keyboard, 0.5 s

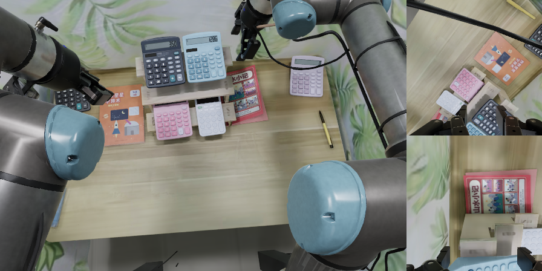R 99 707 510, -26 97 -3, 13 0 -99, 88. L -218 531 281, 20 96 21, -71 0 70, 43. Camera 922, 0 95 31, 100 0 0

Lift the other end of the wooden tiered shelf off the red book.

R> s1 x1 L> d3 f2 w2
